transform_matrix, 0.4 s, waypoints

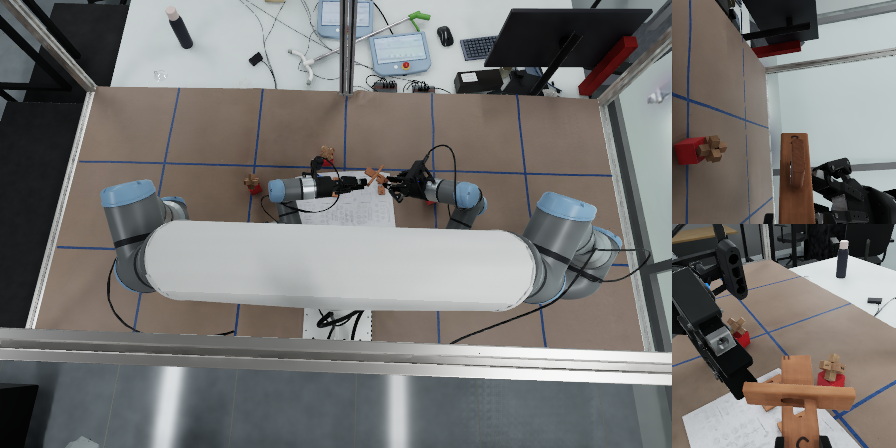R 400 -166 312, 38 71 -60, 87 -50 -4, 27. L 390 -73 318, 19 -97 -18, -9 -20 98, 38. Camera -181 -4 1635, 30 1 -95, 3 -100 -1
right matrix: 0.327 0.865 0.381 0.400 0.499 -0.500 0.708 -0.166 0.802 -0.041 -0.595 0.312; gripper: 0.027
left matrix: 0.978 -0.091 0.186 0.390 0.164 -0.202 -0.965 -0.073 0.126 0.975 -0.183 0.318; gripper: 0.038

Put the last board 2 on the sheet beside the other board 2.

right matrix: 0.327 0.865 0.381 0.401 0.499 -0.501 0.707 -0.166 0.802 -0.041 -0.595 0.312; gripper: 0.000
left matrix: 0.979 -0.092 0.184 0.393 0.163 -0.201 -0.966 -0.091 0.125 0.975 -0.181 0.315; gripper: 0.039
